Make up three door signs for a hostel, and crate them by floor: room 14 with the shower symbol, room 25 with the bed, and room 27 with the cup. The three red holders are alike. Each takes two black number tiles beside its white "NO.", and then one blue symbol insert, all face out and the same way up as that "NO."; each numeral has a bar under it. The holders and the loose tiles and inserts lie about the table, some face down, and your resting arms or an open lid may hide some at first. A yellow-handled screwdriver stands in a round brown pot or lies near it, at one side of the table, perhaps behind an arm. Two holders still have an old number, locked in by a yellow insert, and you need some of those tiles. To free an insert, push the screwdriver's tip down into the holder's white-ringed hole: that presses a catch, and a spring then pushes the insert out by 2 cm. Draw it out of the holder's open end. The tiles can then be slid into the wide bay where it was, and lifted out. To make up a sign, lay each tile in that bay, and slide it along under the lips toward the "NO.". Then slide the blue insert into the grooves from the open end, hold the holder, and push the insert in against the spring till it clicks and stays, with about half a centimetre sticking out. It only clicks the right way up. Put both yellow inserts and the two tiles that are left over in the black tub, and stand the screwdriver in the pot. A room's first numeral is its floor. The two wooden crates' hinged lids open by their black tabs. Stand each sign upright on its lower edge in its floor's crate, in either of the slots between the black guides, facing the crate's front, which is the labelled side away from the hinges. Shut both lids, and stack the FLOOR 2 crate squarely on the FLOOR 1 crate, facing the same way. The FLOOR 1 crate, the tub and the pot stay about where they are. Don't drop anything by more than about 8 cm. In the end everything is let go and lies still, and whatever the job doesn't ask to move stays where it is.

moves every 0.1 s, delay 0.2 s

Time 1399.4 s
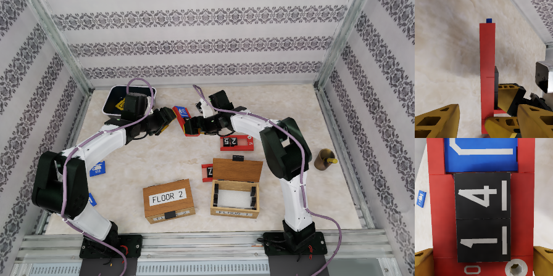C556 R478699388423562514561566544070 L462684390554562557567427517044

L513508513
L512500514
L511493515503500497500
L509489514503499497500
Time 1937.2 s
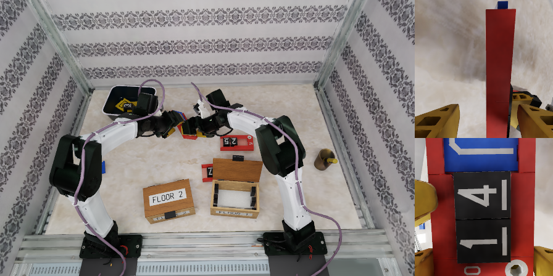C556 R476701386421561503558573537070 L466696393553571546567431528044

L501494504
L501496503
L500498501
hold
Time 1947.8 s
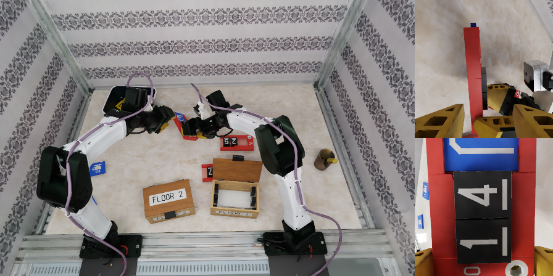C556 R476703386422562502559573535070 L461684390553569550566430526038

R499497500 L491504495497497502500
R500497500 L495508497497498502500
R500498500 L498513498496499502500
R500498500 L500515499496499502500
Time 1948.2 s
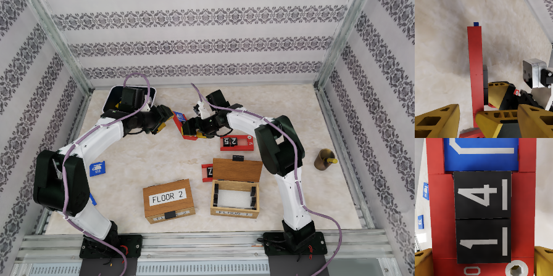C556 R476702386422562502558573536070 L459682389553568551566430526044

R500498500 L502517500496499502500
R500498500 L502517501496499502500
R500498500 L500517501496498502500
R500498500 L500517501496498502500
R500498500 L500517501496498502500
R500498500 L500517501496498502500
L500517501496498502500
L500516501496498502500
L499512500497498502500
L498505500
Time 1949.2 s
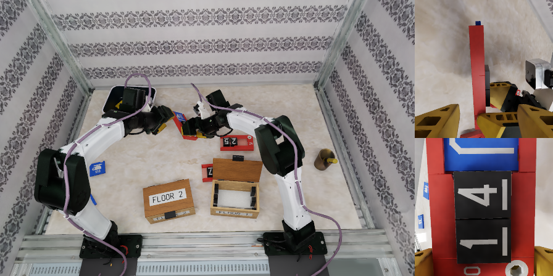C556 R476702386421562502558573536070 L460685389552570549566431528044

hold
hold
hold
hold
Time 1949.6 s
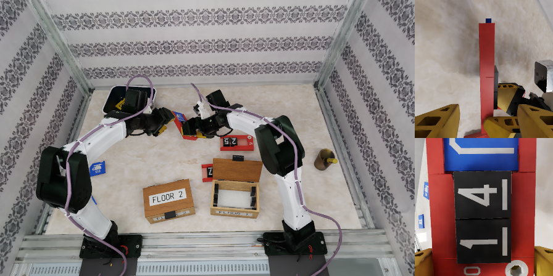C556 R476702386421562502558573536070 L460686389551571549567432529044

hold
L505503505501501499500
L510507509501501497500
L513512512
L514514511
L512511510500501498500
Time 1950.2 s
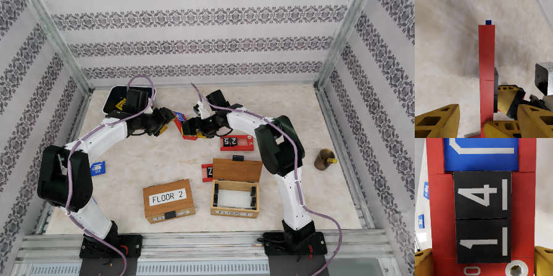C556 R476702386421562502558573536070 L461689391551571549566431530044

L510508509
L506504507
L506502507
L506501507501500499500
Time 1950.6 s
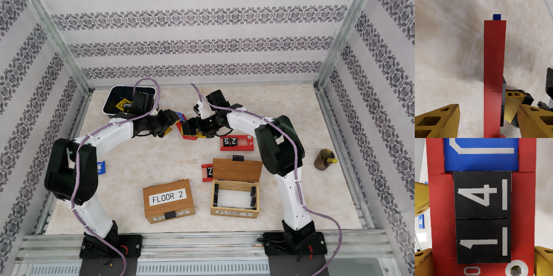C556 R476702386421562502558573536070 L464694392552571547566431531044

L507504507
L507506506
L506503507501501500500
L504499507
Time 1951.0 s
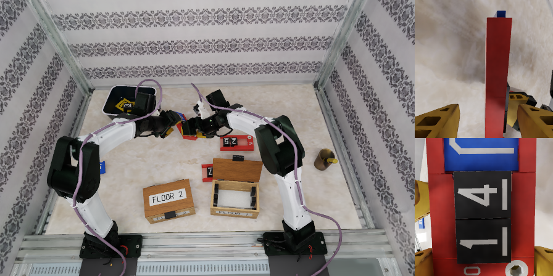C556 R476702386421562502558573536070 L465696393552571547566431531044

L503497506
L502495506
L503494506
L503494506
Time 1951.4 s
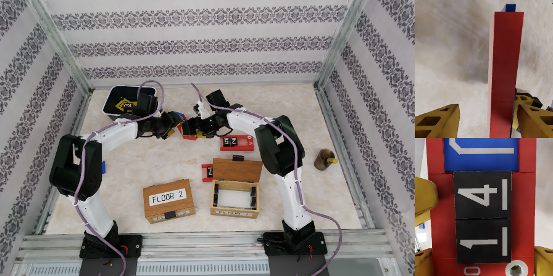C556 R476702386421562502558573536070 L466697393552572546566432531044

L502494506
L502494506
L502494505
L501496503
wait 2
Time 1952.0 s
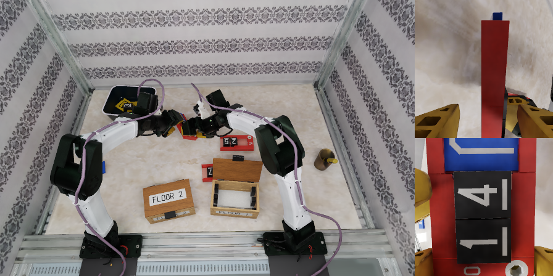C556 R476702386421562502558573536070 L466695395553571547566431530044

hold
L500501499499500500464
L500501499500500500464
L500501499500500500482
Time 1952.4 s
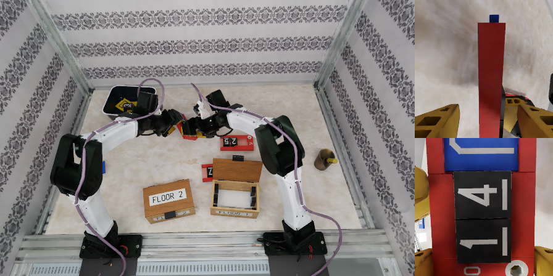C556 R476702386421561502558573536070 L466695395553571547566431530026

L499501499499500500493
L499501499499500500493
L499501499499500500493
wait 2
R500500500500500500522
R500500500500500500522
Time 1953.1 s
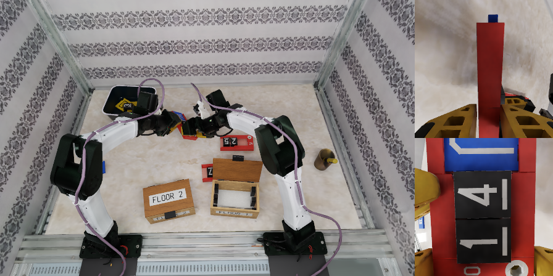C556 R476702386421561502558573537070 L466695395553570547566431530016

R500501499500500499515
R502507498 L500497501
R502510498498500497500 L500496501
R502509498498500498500 L500496501
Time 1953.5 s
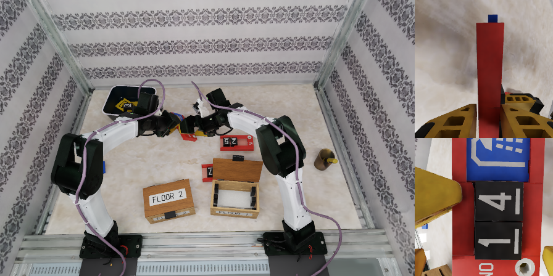C556 R475699386420560503556573539091 L466697394552572546566432531016

R511506496496500497500 L500496501
R520503493495499496500 L501496501
R528496492494499496500 L501496501
R533488492494500497500 L501496501
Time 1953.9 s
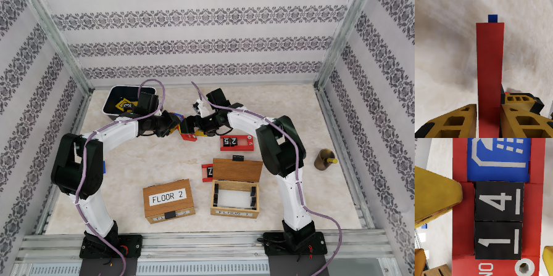C556 R475700386420560503556573539091 L466697394552572546566432531016

R532484492495500497500 L501496501
R524488490495500498500 L501496501
R518494491495500498500 L501496501
R515499493494501497500 L501496501
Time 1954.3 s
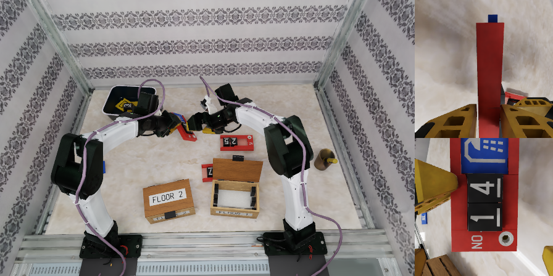C556 R484695387421561503558572538091 L466697394552572546566432531016

R513501495494502497500 L501496501
R508503496495501498500 L501496501
R502503496496501498500 L501496501
R497504495497500499500 L501497501
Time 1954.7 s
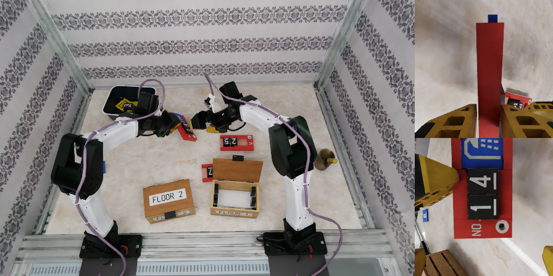C556 R487694386422562503559572537091 L466697394552572546566432531016

R495505495497500499500 L500497501
R494507496497500499500 L500497501
R493507496497500499500 L501497500
R494507496497500499500 L501497500
R495507497497501499500 L500497500
R497507499497501499500 L500497501
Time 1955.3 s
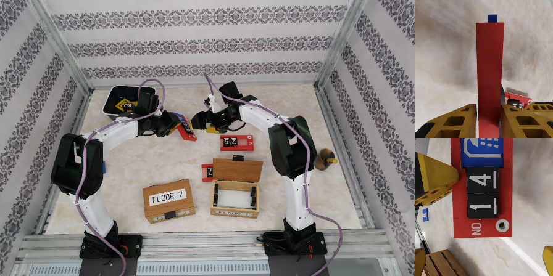C556 R486694386422562502559572537091 L466697394552572546566432531016

R497507499497501499500 L501497500
R497507498497501499500 L501497500
R497507499497501499500 L500498500
R498507499 L500498500
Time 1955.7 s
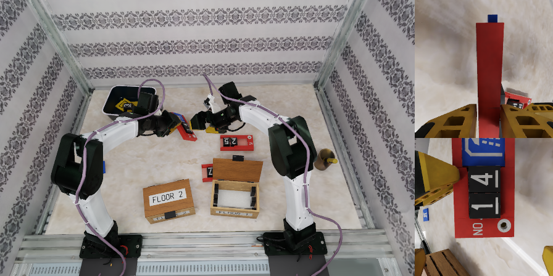C556 R486694385422562502559572536091 L466696394552572546566432531016

R499507500 L501498500
R501507501 L501498500
R501507501 L500498500
R501507501 L500498500
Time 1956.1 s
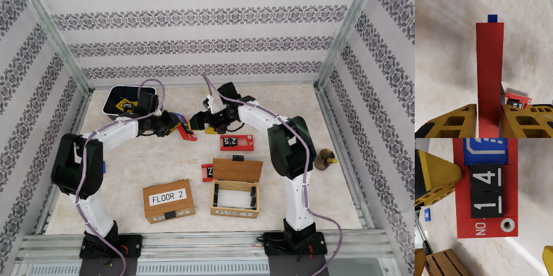C556 R485694385422562501559573535091 L466696394552572546566432531016

R501507501
R501506501
R501505501
R501503501
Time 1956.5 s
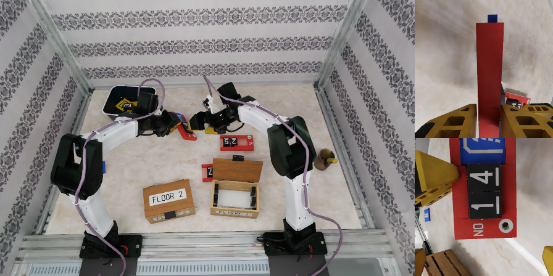C556 R485694385422562501559573535091 L466696394552571547566432531016

hold
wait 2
R493502503502500501500
R486505506503500502500
R481508505502500502500
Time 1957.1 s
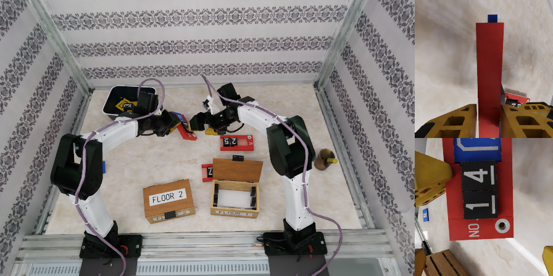C556 R485695385422563501559573535091 L466696395552571547566431530016

R480510502
R482507501501499502500
R485503503
R490500504
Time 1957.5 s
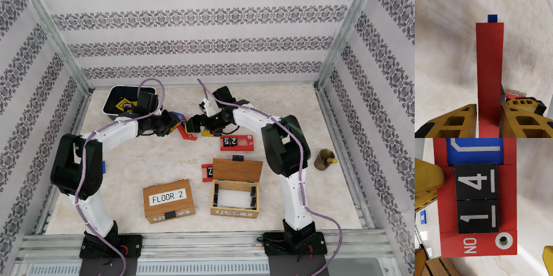C556 R480700385422562500558573535091 L466696395552571547566431530016

R491499503
R491498502
R490500501501500501500
R490502500
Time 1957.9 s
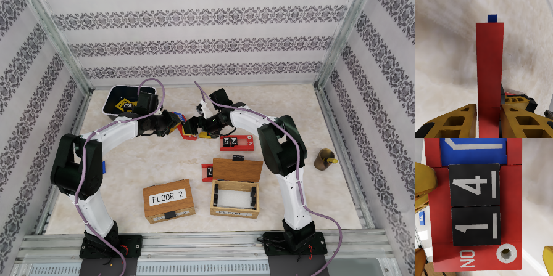C556 R478701385421562501558573536091 L466696395552571547566431530016

R491503500
R494500502
R496497503
R497496503
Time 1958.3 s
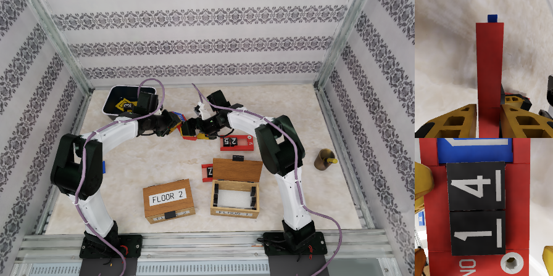C556 R476703385422562500558573535091 L466696395552571547566431530016

R497496503
R497496503
R497496502
R497497502
R498497501
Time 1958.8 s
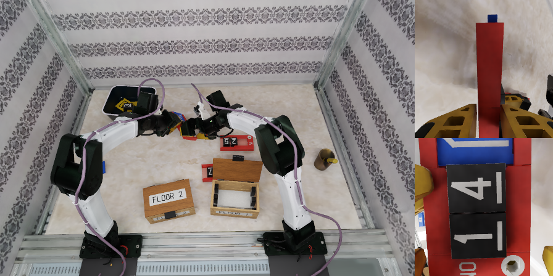C556 R476703385421562500558573535091 L466696395552571547566431530016

R498498500
R499500500
hold
hold
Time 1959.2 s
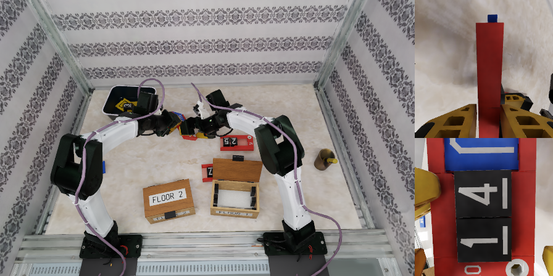C556 R475702385421561501558574536091 L466696395552571547566431530016

hold
R501500500500499500469
R501500500500499500469
R501500500500499500483
R501500499500499500490
R501500499500499500490
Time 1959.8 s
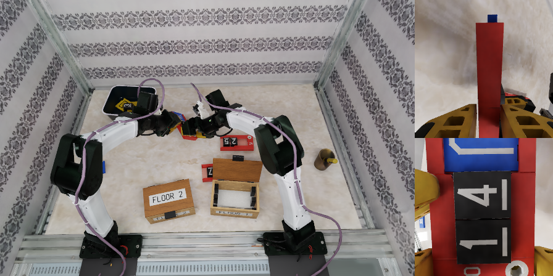C556 R475702386421562501558573536070 L466696395552571547566431530016

R501500499500499500490
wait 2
L500501500500500500522
L500501500500500500522
L500502499500500501515
R500496500 L498504498
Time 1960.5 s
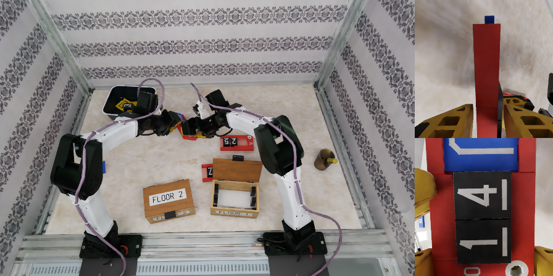C556 R476703385422562500558573536070 L467695395553570548565430529036

R499493501 L498504497
R499493501 L498504497
R499493501 L492501491496500502500
R499494501 L485498484495500503500
R499494501 L479490479495500503500
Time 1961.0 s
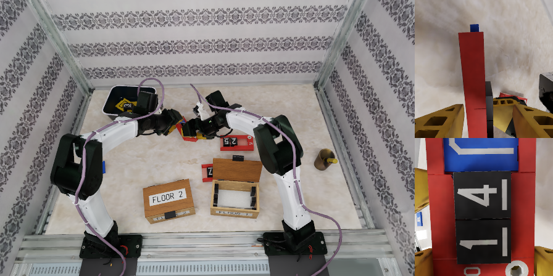C556 R476704385422563500558573536070 L467695395553570548565430529036

R499494501 L477485477496500503500
R499494501 L477485479496500502500
R499494501 L483493483495500502500
R499494501 L487498488496500502508
